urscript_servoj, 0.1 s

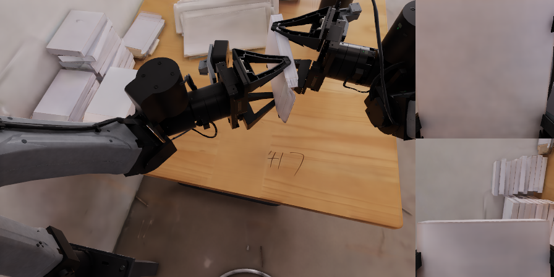R joints 19 110 63 47 -60 87, 410 -19 225, 21 98 0, 6 -1 -100, 85. L joints -35 97 42 57 26 -90, 338 -23 221, 47 -88 4, -4 2 100, 86. Camera 63 1 546, 43 18 -88, 20 -98 -10
servoj([0.3246, 1.9210, 1.1047, 0.8179, -1.0398, 1.5141]) # right
rq_move(33) # right
servoj([-0.6159, 1.6981, 0.7406, 0.9968, 0.4561, -1.5628]) # left
rq_move(33) # left

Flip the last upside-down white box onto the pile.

rq_move(0) # right
rq_move(39) # left
